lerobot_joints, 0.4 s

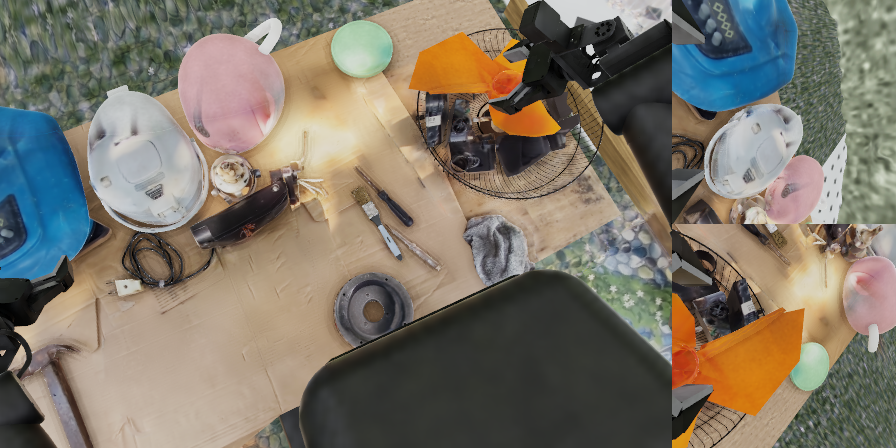R joints -1 -41 -4 -90 8 32 65, 459 -408 186, 42 41 -81, 74 -67 5, 91. L joints 8 28 21 -98 4 33 -45, 469 441 208, 76 -29 -58, -37 -93 -2, 107. Camera 162 41 965, 21 -9 -97, -39 -92 0
{"right_j1.pos": -1.4, "right_j2.pos": -40.7, "right_j3.pos": -3.8, "right_j4.pos": -90.2, "right_j5.pos": 7.9, "right_j6.pos": 31.5, "right_j7.pos": 64.6, "right_grip.pos": 86, "left_j1.pos": 8.0, "left_j2.pos": 27.7, "left_j3.pos": 20.8, "left_j4.pos": -97.9, "left_j5.pos": 3.7, "left_j6.pos": 33.4, "left_j7.pos": -44.5, "left_grip.pos": 100}

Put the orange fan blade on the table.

{"right_j1.pos": -10.4, "right_j2.pos": -46.5, "right_j3.pos": 4.3, "right_j4.pos": -77.7, "right_j5.pos": 9.8, "right_j6.pos": 20.4, "right_j7.pos": 72.3, "right_grip.pos": 85, "left_j1.pos": 8.0, "left_j2.pos": 27.7, "left_j3.pos": 20.8, "left_j4.pos": -97.9, "left_j5.pos": 3.7, "left_j6.pos": 33.4, "left_j7.pos": -44.5, "left_grip.pos": 100}
